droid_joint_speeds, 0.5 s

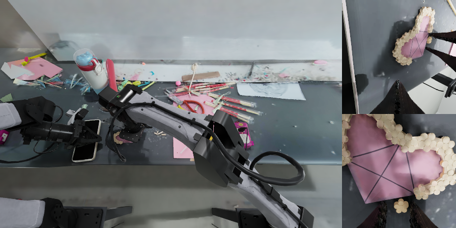R joints 57 150 137 -70 -2 -18, 281 140 14, 3 13 -99, 96 -27 -1, 24. L joints 18 96 48 -50 44 9, 252 267 49, 12 -70 -71, 14 -69 71, 0. Camera 57 -4 562, 51 1 -86, 1 -100 -1

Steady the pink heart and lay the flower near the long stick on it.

[0.00, 0.01, 0.02, -0.02, -0.01, -0.02, 0.93, 0.00, 0.00, 0.00, 0.00, 0.00, 0.00, 1.00]
